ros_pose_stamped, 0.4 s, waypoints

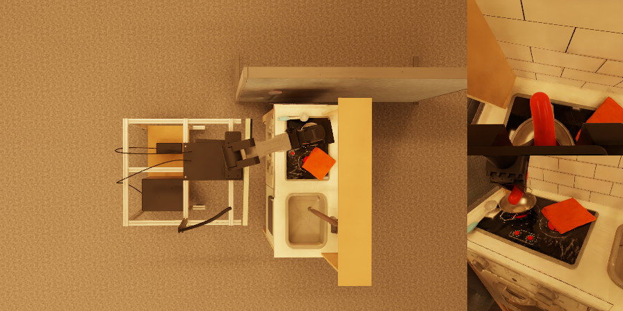R 340 83 64, 68 13 -72, 19 -98 1, 25. Camera -57 16 2009, 3 -1 -100, 100 0 3
pose: {position: {x: 0.3405, y: 0.0835, z: 0.0638}, orientation: {x: -0.922, y: -0.092, z: -0.374, w: 0.033}}
gripper: {position: 0.0255}

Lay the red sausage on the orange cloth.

pose: {position: {x: 0.3442, y: 0.0841, z: 0.0736}, orientation: {x: -0.917, y: -0.096, z: -0.384, w: 0.037}}
gripper: {position: 0.0221}
